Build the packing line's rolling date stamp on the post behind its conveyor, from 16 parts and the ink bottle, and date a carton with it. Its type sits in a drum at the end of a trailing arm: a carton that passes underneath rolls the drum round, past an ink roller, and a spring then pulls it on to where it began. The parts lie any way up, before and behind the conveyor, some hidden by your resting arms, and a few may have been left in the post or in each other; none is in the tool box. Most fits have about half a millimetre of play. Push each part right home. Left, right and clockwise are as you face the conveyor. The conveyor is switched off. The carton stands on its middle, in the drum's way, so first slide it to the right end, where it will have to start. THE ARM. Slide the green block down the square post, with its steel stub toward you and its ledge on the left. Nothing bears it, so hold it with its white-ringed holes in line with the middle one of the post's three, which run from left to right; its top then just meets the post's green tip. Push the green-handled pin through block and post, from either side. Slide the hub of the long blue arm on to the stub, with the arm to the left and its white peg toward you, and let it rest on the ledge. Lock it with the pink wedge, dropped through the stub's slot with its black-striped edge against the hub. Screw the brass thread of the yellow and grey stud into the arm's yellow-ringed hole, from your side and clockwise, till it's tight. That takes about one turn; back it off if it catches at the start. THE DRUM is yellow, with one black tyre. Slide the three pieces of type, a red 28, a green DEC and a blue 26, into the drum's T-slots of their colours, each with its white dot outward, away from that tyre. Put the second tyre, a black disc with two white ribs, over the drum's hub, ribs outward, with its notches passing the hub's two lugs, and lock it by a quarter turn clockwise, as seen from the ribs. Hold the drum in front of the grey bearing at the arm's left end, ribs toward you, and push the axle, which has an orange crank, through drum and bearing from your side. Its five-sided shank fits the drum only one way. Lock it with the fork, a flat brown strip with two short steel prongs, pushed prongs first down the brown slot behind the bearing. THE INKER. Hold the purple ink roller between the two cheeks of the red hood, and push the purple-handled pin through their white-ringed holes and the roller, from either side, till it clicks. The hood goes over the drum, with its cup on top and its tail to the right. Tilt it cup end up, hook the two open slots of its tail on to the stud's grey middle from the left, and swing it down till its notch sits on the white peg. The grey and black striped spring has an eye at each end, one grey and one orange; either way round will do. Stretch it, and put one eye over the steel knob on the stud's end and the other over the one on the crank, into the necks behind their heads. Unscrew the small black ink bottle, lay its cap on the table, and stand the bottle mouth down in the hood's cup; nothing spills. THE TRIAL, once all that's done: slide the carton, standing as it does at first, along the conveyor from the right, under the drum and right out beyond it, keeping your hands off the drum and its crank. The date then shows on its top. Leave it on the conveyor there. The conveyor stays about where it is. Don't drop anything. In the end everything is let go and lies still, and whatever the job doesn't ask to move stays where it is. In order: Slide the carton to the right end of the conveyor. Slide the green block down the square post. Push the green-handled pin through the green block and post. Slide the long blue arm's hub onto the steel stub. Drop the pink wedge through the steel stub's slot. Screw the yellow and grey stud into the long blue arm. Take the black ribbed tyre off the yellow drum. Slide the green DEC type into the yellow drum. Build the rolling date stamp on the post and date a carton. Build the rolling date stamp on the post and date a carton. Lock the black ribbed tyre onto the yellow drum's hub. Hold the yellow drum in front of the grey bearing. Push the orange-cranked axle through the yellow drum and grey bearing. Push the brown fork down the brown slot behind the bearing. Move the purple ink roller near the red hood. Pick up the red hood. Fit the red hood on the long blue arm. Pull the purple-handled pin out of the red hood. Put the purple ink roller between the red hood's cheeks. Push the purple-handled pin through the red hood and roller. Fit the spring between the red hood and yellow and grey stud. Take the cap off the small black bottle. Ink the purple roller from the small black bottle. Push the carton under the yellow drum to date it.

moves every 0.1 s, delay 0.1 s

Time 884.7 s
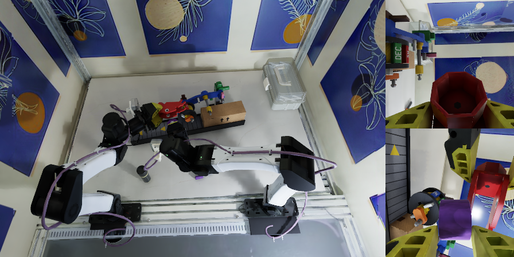C557 R477676365471534590481406529028 L466672382580499560499400500040

R497475494500497510500 L500502501
R497477495500498509500
R497483497500499506500
R498492499500500503500
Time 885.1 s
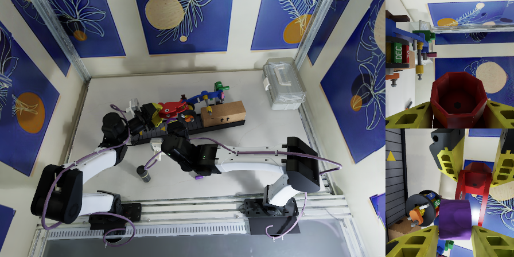C557 R476671363467532589486405529028 L466672382580499560499400500040

hold
R500504500
R500503500
R500503500
